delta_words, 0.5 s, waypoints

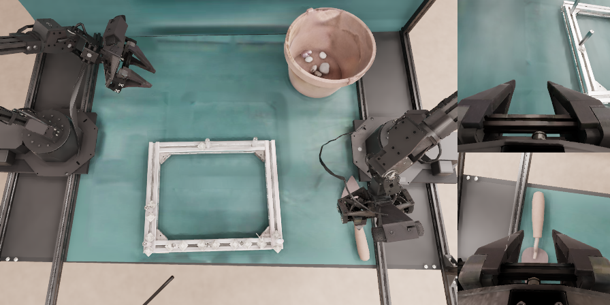R 347 781 72, 19 87 -46, -98 14 -14, 41. L -205 772 467, 81 56 -15, -6 -18 -98, 45. Camera 895, 1 95 31, 100 -1 0

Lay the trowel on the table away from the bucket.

R left 5 up 6 near 4 tipnear 1 tipleft 1 open 1 L right 1 tipaway 0 open 1
